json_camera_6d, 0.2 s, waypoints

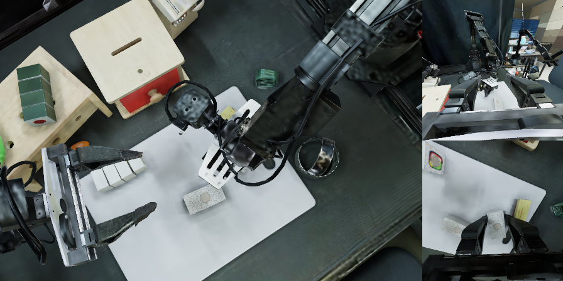R 23 16 696, -20 7 98, 58 -79 17, 38. L -89 52 483, 95 -30 1, 29 92 -27, 61. Camera 705, -2 -22 -98
{"right": {"position": [0.023, 0.016, 0.696], "rotation": [-0.789, -0.604, -0.115, 0.583, -0.794, 0.173], "gripper": 0.038}, "left": {"position": [-0.089, 0.052, 0.483], "rotation": [-0.070, -0.264, -0.962, 0.294, 0.916, -0.273], "gripper": 0.061}}

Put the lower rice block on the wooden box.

{"right": {"position": [0.027, 0.014, 0.694], "rotation": [-0.790, -0.602, -0.111, 0.582, -0.795, 0.169], "gripper": 0.023}, "left": {"position": [-0.089, 0.052, 0.483], "rotation": [-0.072, -0.263, -0.962, 0.295, 0.916, -0.273], "gripper": 0.061}}
